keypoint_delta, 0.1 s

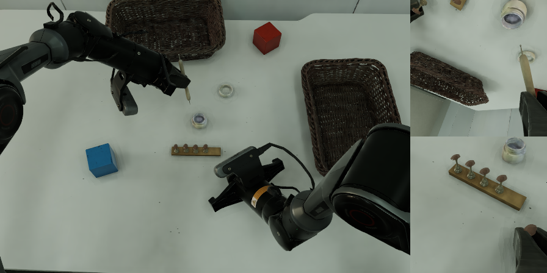R 36 717 279, -40 62 67, 85 -1 53, 7. L -64 613 434, 69 72 10, -45 31 84, 8. Camera 751, -2 90 45, 100 3 0

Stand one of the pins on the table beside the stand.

R502513498511498507503499500 L500500500503498494496503507
